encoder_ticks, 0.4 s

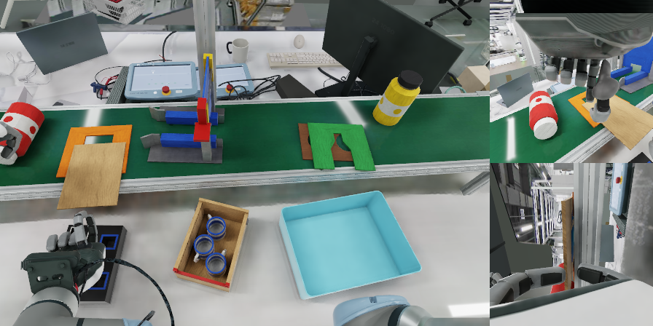R joints 9 -15 59 -66 -302 -77, 469 345 176, 99 8 8, 8 2 -100, 12, tips -25 106 202, -23 134 206, -33 93 138, -54 91 136, -77 93 132. L joints -70 -85 -121 -150 248 -74, 528 477 321, 1 0 -100, 88 -47 1, 21, tips 4 109 195, 7 149 198, 21 107 130, 41 110 127, 63 116 119. Camera 182 11 825, 56 -6 -83, -4 -100 5
2145,1879,2721,1300,-1392,1177,12,-25,106,202,-23,134,206,-33,93,138,-54,91,136,-77,93,132,1251,1078,667,346,4868,1201,21,4,109,195,7,149,198,21,107,130,41,110,127,63,116,119

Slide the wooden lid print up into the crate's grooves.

2147,1879,2721,1298,-1392,1177,16,-25,106,202,-23,134,206,-33,93,138,-54,91,136,-77,93,132,1251,1078,667,346,4868,1201,28,4,110,195,7,148,198,21,107,130,41,110,127,63,116,119
